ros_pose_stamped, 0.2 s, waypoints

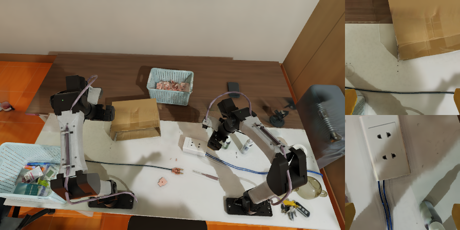R 281 -154 146, 14 28 -95, 91 -42 0, 94. L 274 356 305, 45 -1 -89, -1 -100 1, 94. Camera -189 33 993, 57 2 -82, 5 -100 1
right_pose: {position: {x: 0.2805, y: -0.1539, z: 0.1456}, orientation: {x: -0.832, y: -0.532, z: -0.135, w: 0.084}}
right_gripper: {position: 0.0940}
left_pose: {position: {x: 0.2740, y: 0.3560, z: 0.3045}, orientation: {x: 0.973, y: -0.002, z: 0.231, w: 0.004}}
left_gripper: {position: 0.0940}

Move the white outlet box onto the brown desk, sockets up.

right_pose: {position: {x: 0.2803, y: -0.1355, z: 0.1275}, orientation: {x: -0.797, y: -0.579, z: -0.135, w: 0.108}}
